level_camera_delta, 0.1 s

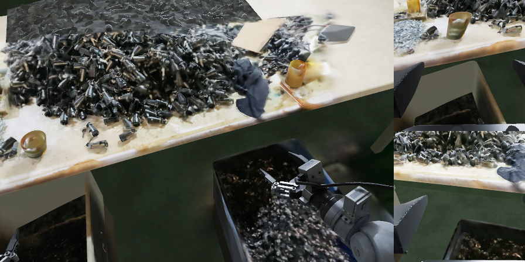R 206 649 398, -51 26 82, 85 1 53, 98. L -454 652 213, -10 27 96, 99 3 10, 95. Camera 768, 0 79 61, 100 0 0

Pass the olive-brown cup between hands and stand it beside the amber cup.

L500502532496497503498
